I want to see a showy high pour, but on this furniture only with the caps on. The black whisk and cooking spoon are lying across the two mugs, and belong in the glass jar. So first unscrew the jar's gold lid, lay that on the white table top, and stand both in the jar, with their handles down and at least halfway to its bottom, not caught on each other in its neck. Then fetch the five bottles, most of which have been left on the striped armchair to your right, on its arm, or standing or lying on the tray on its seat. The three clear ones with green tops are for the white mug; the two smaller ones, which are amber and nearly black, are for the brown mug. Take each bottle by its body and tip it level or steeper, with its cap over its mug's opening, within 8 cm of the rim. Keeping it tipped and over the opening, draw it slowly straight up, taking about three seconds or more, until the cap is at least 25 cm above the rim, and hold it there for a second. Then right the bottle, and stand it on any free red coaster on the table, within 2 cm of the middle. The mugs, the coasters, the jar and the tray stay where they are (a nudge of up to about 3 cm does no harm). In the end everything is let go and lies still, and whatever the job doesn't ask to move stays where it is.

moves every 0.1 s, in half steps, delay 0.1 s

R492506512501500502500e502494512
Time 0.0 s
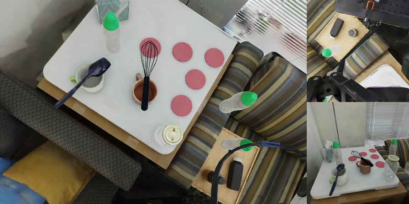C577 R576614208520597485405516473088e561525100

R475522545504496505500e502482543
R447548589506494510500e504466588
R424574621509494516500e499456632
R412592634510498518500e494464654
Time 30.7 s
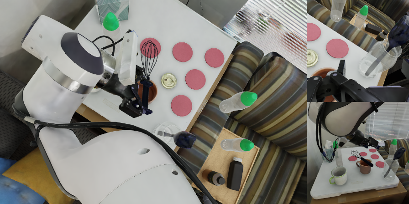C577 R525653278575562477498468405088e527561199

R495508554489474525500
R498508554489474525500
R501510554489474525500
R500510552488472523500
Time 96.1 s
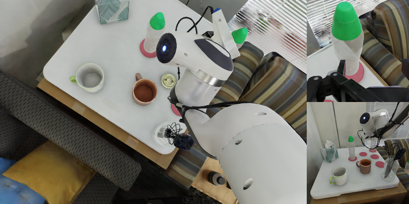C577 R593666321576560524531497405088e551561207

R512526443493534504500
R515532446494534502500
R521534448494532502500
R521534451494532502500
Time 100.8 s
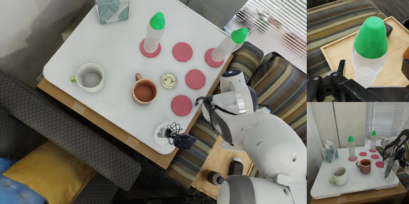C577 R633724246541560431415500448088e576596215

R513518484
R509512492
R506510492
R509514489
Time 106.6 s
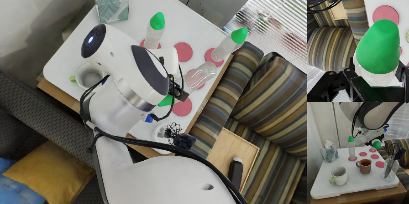C577 R545656285565576493446552566060e530545189

R444504526520504496490
R445504528521502498490
R445504528521502498490
R445504528520502499490
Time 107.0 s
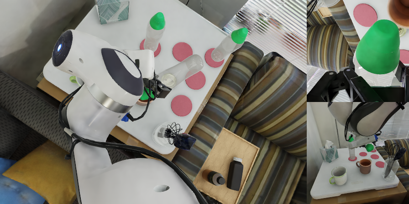C577 R532658291566575504448542574060e525549189

R445504531519502497490
R445506531520500496490
R446506530521500498490
R445506531520500499490
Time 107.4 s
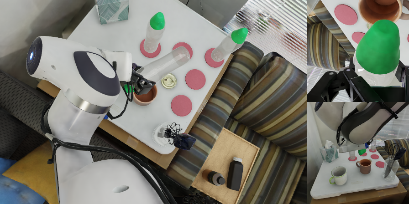C577 R520659296566574514449531580060e519554190

R448506531518500500490
R447508534520500499490
R446510532520500499490e463542500
R446510532519500497490
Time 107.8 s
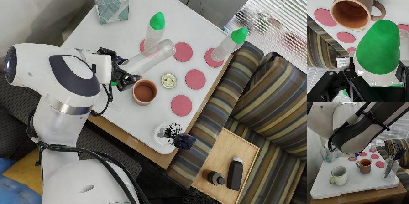C577 R509661303566571525448519584060e514560190

R445512531517500499490
R449516530518500500490
R459514529516500500490
R471510522510500499490
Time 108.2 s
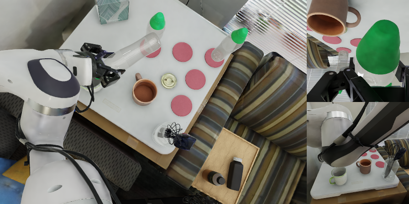C577 R498665309565568534448508585060e508569191

R479512515507500499490
R483512511507500499490
R482512510507500499490
R486510509
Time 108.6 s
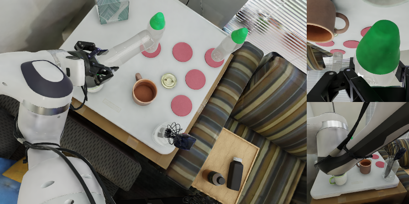C577 R493668312565566538448503585060e506575192

R489506509504500499490
R495502507
R495504504
R497508503
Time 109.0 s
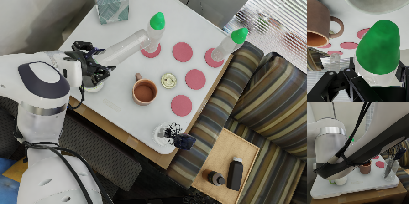C577 R491670313565565540447500585060e505579193

R497512503
R498510501502502499490
hold
R500496500
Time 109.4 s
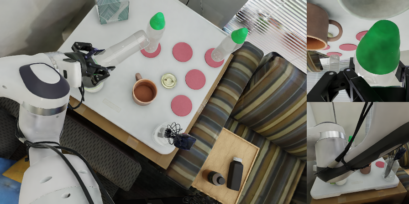C577 R491673314565565540448500585060e505581193

R500494500
R502496499
hold
hold
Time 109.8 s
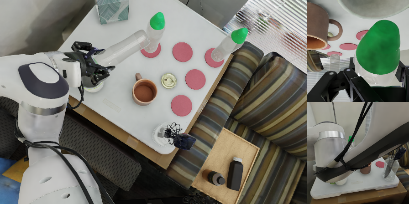C577 R491672314565564540448500585060e505581193

hold
R499494498
R499488498
R500480500
R502478499
R502476499
R500474497
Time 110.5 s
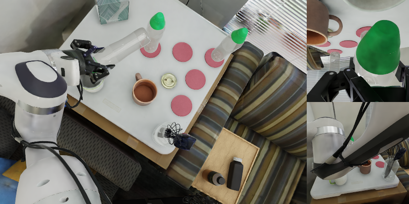C577 R491669314565564540448500585060e505579192

R500470497
R502472499
R502474499
R502474499
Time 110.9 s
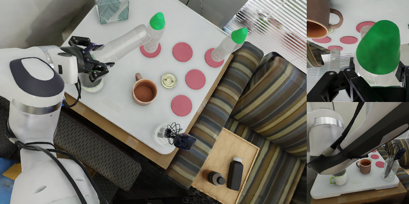C577 R491663314565564540448500585060e505576192

R502472499
R502470499
R500472500
R500472500
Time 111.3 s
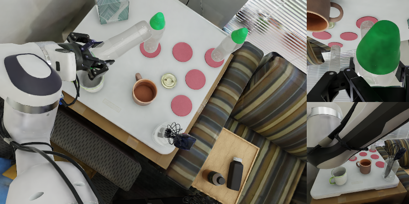C577 R491658314565564540448500585060e506573191

R502472499
R502472499
R502472499
R500472500
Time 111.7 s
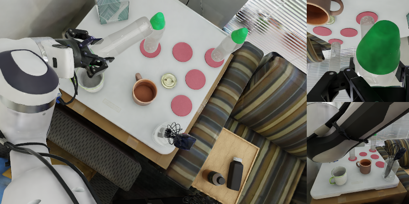C577 R491652314565565540448500586060e506570190

R502472499
R502472499
R502472499
R501472502
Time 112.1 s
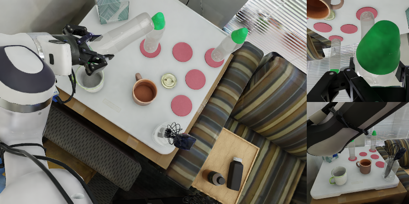C577 R490647314565565540448500586060e507568189

R503472500
R501470502
R500470500
R500470500
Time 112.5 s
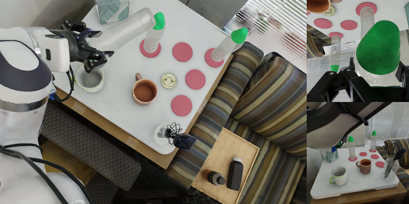C577 R491641314565565540448500585060e508565188

R502472499
R502472499
R500472500
R500472500
